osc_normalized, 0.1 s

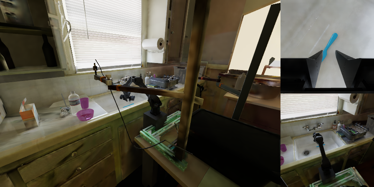R 535 -105 73, 24 -40 -89, -85 -53 1, 35. Camera -508 616 643, 70 -62 -35, -66 -75 1

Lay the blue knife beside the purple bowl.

[0.008, -0.014, -0.029, -0.003, -0.001, 0.003, 0.07]
